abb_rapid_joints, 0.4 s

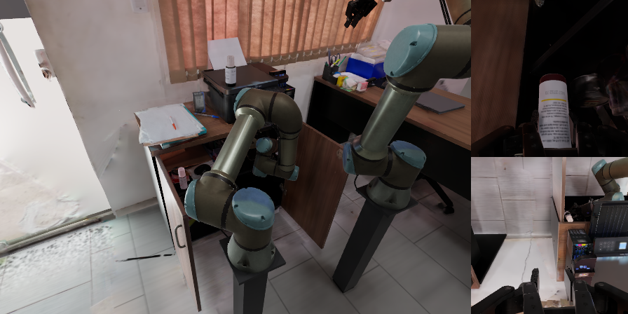R joints 57 -106 78 -83 -76 -33, 455 -366 765, 42 2 -91, -6 100 0, 35. L joints 42 -21 93 -221 -95 3, 618 -205 100, 52 -67 -53, 79 61 0, 37. Camera -416 548 944, 73 -33 -59, -41 -91 0
T_ROB_R: MoveAbsJ [56.7,-106.0,78.0,-83.2,-75.8,-33.3], vmax, fine, tool0;
T_ROB_R: g_MoveTo 34.7;
T_ROB_L: MoveAbsJ [42.3,-20.6,93.1,-220.8,-94.8,3.1], vmax, fine, tool0;
T_ROB_L: g_MoveTo 36.8;

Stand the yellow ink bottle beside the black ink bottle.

T_ROB_R: g_MoveTo 34.8;
T_ROB_L: MoveAbsJ [39.2,-23.3,98.5,-223.7,-89.4,-0.3], vmax, fine, tool0;
T_ROB_L: g_MoveTo 0.0;
